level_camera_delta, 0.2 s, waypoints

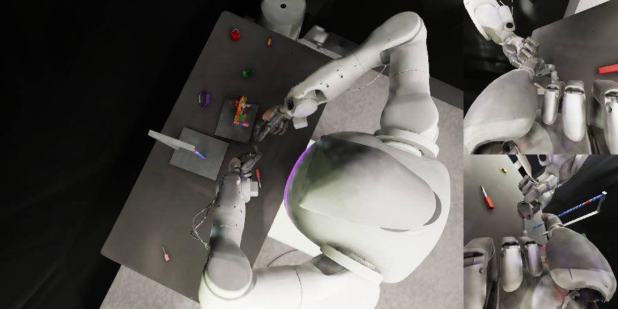R 111 962 153, -48 13 -87, 7 -98 -18, 49, tips -58 -57 202, -55 -115 202, -29 -70 100, -9 -76 95, 8 -85 85. L 100 970 90, 82 34 46, -40 91 4, 27, tips -46 79 194, -45 115 194, -23 78 97, -4 79 90, 17 85 83. Camera 1089, 0 100 9, 100 0 0

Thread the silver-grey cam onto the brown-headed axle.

R499500497501499500486t502496499i502503499 L500500500500500500473i500500500m500500500
